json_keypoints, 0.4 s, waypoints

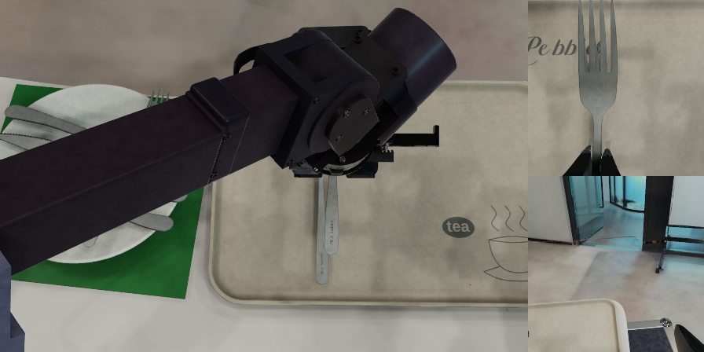R 247 -319 228, 99 -8 -8, -9 -100 -4, 88. L 393 -86 99, 40 -8 -91, -4 -100 7, 7. Camera 73 -23 678, 45 0 -89, 1 -100 0
{"right": {"points": [127.8, -309.0, 237.4, 251.8, -265.3, 230.2, 242.3, -373.0, 226.1]}, "left": {"points": [345.0, -76.4, 208.0, 392.9, -98.9, 99.4, 393.8, -72.1, 97.6]}}

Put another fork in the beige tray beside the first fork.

{"right": {"points": [127.8, -309.1, 237.5, 251.8, -265.4, 230.4, 242.3, -373.1, 226.3]}, "left": {"points": [338.8, -104.2, 163.3, 389.3, -122.0, 55.4, 389.3, -102.0, 54.0]}}
